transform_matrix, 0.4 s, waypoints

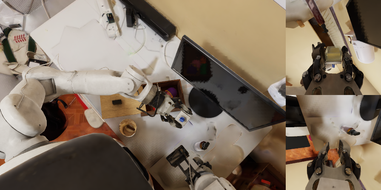R 329 -138 189, 17 26 -95, 98 3 18, 30. L 411 15 216, 36 -88 -31, 87 21 44, 48. Camera 200 -2 1041, 17 22 -96, 79 -61 0
right matrix: -0.077 0.982 0.170 0.329 0.965 0.030 0.261 -0.138 0.251 0.184 -0.950 0.189; gripper: 0.030
left matrix: 0.323 0.874 0.362 0.411 0.426 0.207 -0.881 0.015 -0.845 0.439 -0.305 0.216; gripper: 0.048

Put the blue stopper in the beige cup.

right matrix: -0.427 0.873 0.235 0.364 0.808 0.252 0.533 -0.026 0.406 0.418 -0.813 0.302; gripper: 0.029
left matrix: 0.325 0.873 0.363 0.411 0.428 0.206 -0.880 0.016 -0.843 0.441 -0.307 0.216; gripper: 0.005
